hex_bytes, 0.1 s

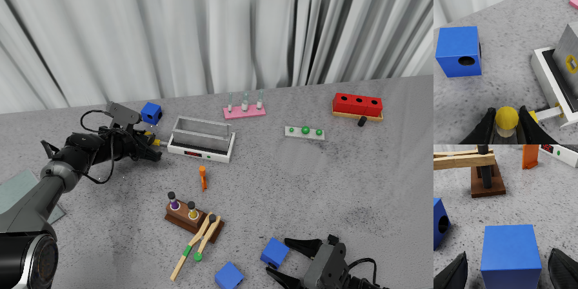R 129 627 196, -76 34 56, 59 -1 81, 62. L -176 618 493, 39 58 72, 88 -1 -47, 17. Camera 657, 0 80 60, 100 0 0

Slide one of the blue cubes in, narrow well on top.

80080080080080080061C8078248098098017F7FFF
